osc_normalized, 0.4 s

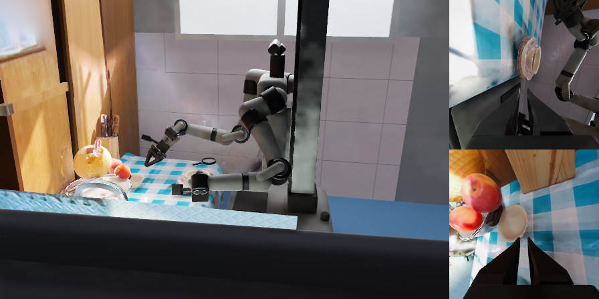R 617 -15 89, 62 39 -68, 3 -88 -48, 14. L 321 206 87, 19 -89 -41, 9 -40 91, 13. Base. Camera -10 1772 842, 14 -93 -34, -99 -14 0

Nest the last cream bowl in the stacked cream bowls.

[0.091, 0.008, 0.007, -0.008, -0.021, -0.082, 0.66, 0.000, 0.000, 0.000, 0.000, 0.000, 0.000, 0.69, 0.000, 0.000, 0.000]
